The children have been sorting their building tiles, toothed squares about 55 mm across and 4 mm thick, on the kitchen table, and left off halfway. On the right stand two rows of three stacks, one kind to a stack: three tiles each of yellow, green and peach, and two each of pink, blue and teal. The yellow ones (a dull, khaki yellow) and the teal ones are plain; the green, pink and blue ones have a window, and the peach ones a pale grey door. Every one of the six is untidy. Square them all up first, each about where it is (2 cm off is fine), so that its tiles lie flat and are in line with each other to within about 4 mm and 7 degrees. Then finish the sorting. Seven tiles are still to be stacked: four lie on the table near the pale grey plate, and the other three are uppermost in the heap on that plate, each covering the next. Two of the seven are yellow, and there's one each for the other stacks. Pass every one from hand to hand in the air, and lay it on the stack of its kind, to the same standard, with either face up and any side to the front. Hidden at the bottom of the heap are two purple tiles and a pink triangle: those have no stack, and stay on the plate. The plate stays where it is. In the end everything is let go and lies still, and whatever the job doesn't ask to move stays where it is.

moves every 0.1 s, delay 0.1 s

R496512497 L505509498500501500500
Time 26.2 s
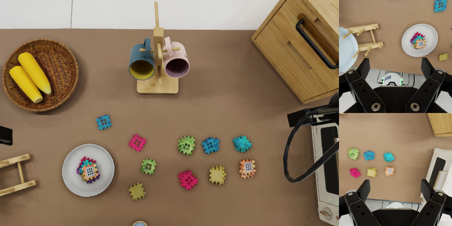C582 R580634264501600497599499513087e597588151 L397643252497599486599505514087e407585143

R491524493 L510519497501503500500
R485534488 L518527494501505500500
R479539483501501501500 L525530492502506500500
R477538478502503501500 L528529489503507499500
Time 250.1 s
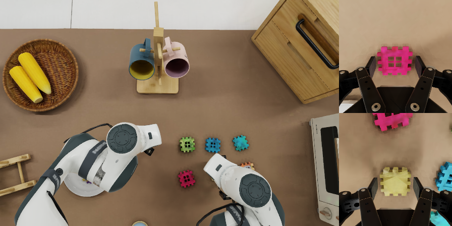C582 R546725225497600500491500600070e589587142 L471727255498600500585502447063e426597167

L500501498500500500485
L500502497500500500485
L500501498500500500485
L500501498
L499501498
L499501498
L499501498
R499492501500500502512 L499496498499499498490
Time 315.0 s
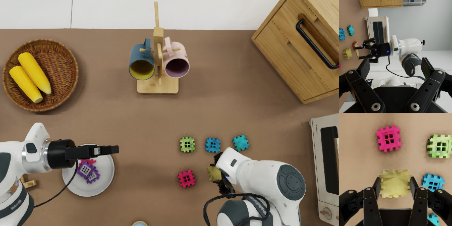C582 R540712227476597496489501599053e589586135 L468658249600501508502400497087e406586147

R516520496503503483490 L489492495497503499500
R513519497502503484490 L490493495496503499500
R510516498502503487490 L491494496496502499500
R508514500502503492490 L492494497497502499500
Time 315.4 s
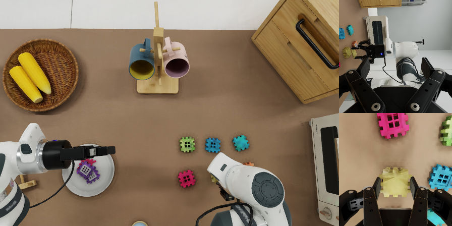C582 R544718225492600498489501599053e588586136 L466657248600501508501400497087e406585147

R507512501502503496490 L492495497497502499500
R506511502502503498490 L492495496497502499500
R507511501501503498490 L492495496497502499500
R506510500501503498490 L493495496497502499500
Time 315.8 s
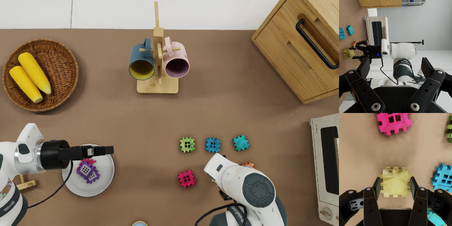C582 R545721225496600498489501599053e589587139 L466656249600501508501400497087e406585146

R505510500501503498490 L493495496497503499500
R505507500502503498490 L494495496496503500500
R504505500502503498490 L494496497496502500500
R505503500502503498490 L494496497497502499500
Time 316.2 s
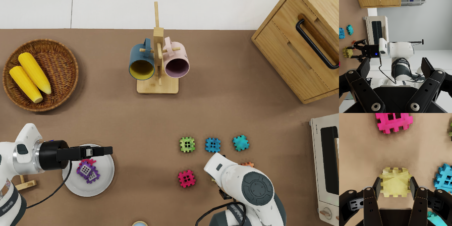C582 R545723225496600498489501599053e589587141 L465656248600501507501400497087e406585146

R505502500502503498490 L495496498497502499500
R505502500502503498490 L495497498497502499500
R505502500502503498490 L495497497497502499500
R505502500501503498490 L495497497497502499500
R505502500501503498490 L495497497497502499500
R505502500501503498490 L495497497497502499500
R505502500501503498490 L495497497497502499500
R505502500502503498490 L496497498497502500500
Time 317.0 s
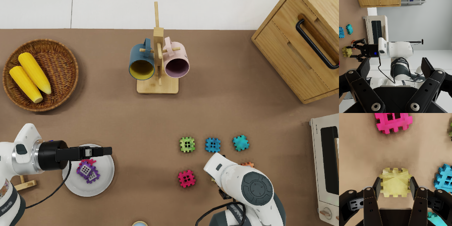C582 R545723225496600498489501599053e589587141 L465656248600501507501400498087e405585146

R504502499501502498490 L497498500
R503501499 L499498501
R502501499 L500498502
R502500499 L501498502
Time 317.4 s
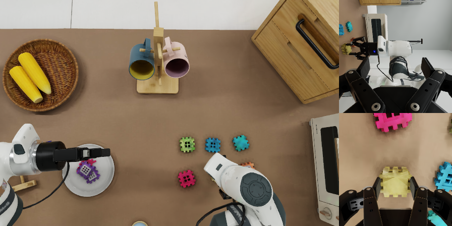C582 R546723225497600499491501600053e589587141 L463655247600501506501400500087e405585146

R502500500 L501498502
R502500500 L501498502
R502500500 L501498502
R502500499 L501498502
R502500499 L500498502
R502500499 L500499502
R502500499
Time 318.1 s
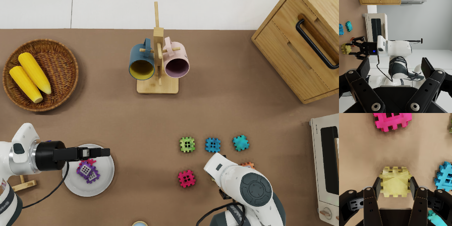C582 R546723225497600499491501600053e589587141 L463655247600501506501400500087e405585146

R502500499
hold
hold
R501500500501500500522
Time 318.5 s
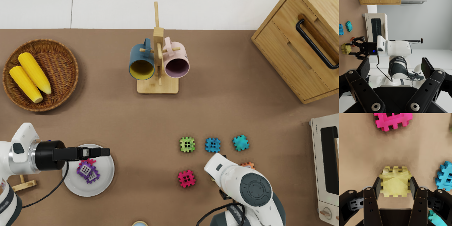C582 R546724225498600499491501600053e589587141 L463655247600501506501400500087e405585146

R501499501501500500522
R501499500501500500522
R501499500501500500511
hold
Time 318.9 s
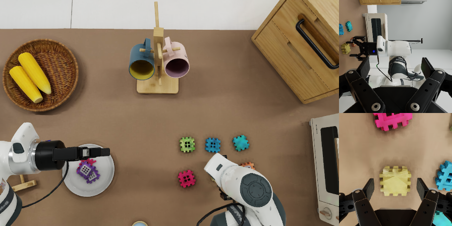C582 R546724225498600499491501600075e589587141 L463655247600501506501400500087e405585146

hold
hold
hold
hold
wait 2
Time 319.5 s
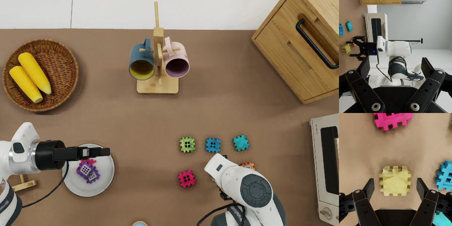C582 R546724225498600500491500600075e589587141 L463655248600501506501400500087e405585146

R504485502500500500512
R508472505500500500512
R521457514499500500511
R532446521
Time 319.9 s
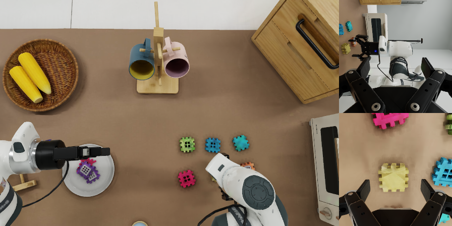C582 R548721226498600501493499600087e589587138 L463655248600501505501400501087e405585146

R543443530
R548446534498498502500
R544457531497498503500
R538466527496497503500
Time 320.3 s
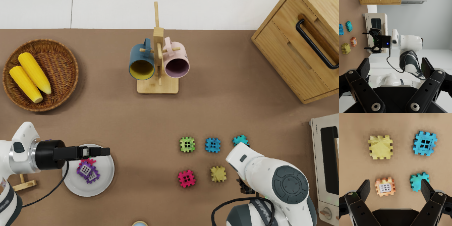C582 R561705235500600503494497600087e589586130 L463655248600501505501400501087e405585146

R533473524496497503500
R523481517496497502500
R524482518496497502500
R527482520496496502500
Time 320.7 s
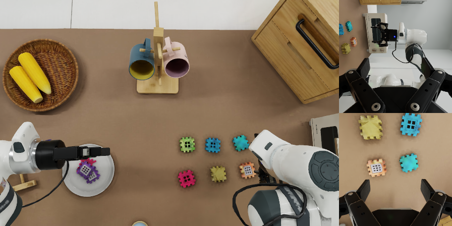C582 R572697242499600504495496600087e590586130 L463655248600501505501400501087e405585146

R531481523496496502500
R527485521496496502500
R525488519495497502500
R521491517495497502500
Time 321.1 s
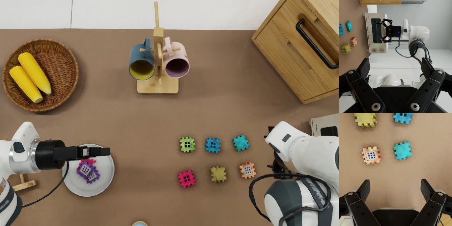C582 R580691247499600504495496600087e591586132 L463655248600501505501400501087e405585146

R519492516495496502500
R517493515496496502500
R514494513496496502500
R516492511496497502500
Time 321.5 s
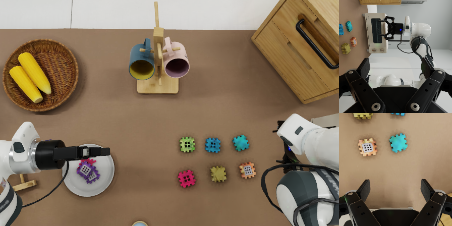C582 R586688251499600504494496600087e593586134 L463655248600501505501400501087e405585146

R519490511496497502500
R516493509496497502500
R511496507496496502500
R505500505496496502500
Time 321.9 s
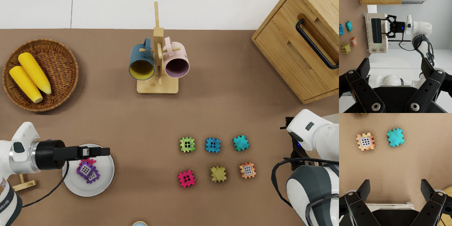C582 R590685253499600504495496600087e593586135 L463655248600501505501400501087e405585146

R503502504496496502500
R502503503496496502500
R502503503496497502500
R502502503496497502500
R502502503496497502500
R502502503496497502500
R502502503496497502500
R502502503496497502500
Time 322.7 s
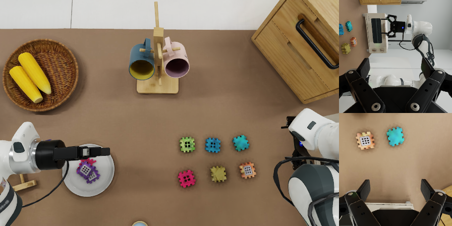C582 R590684253499600503494497600087e594586135 L463655248600501505501400501087e405585146

R502502504496497501500
R501502504497498501500
R500502503
hold
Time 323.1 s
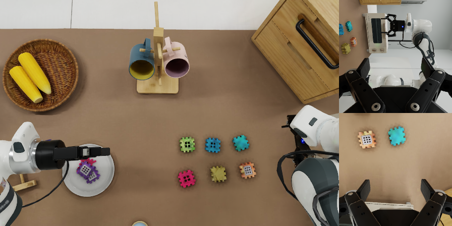C582 R591685254498600500492500600087e595586138 L463655248600501505501400501087e405585146

hold
R499499499
R499499499
R499499499
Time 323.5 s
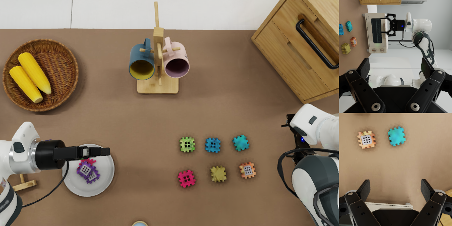C582 R591685254497600500492500600087e595586139 L463655248600501505501400501087e405585146

hold
hold
hold
hold
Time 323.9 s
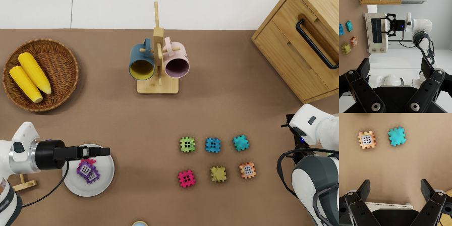C582 R591685254498600499492500600087e595586139 L463655248600501505501400501087e405585146

hold
hold
hold
hold
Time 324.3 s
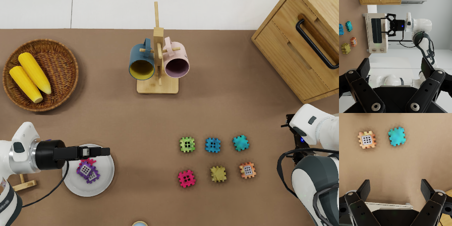C582 R591685254498600499492500600087e595586139 L463655248600501505501400501087e405585146

hold
hold
hold
hold
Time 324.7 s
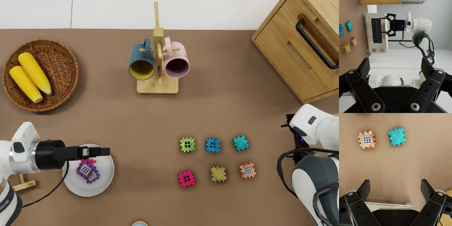C582 R591685254498600499492500600087e595586139 L463655248600501505501400501087e405585146

hold
hold
hold
hold
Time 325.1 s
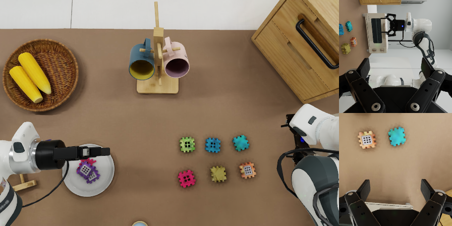C582 R591685254498600499492500600087e595586139 L463655248600501505501400500087e405585146

done
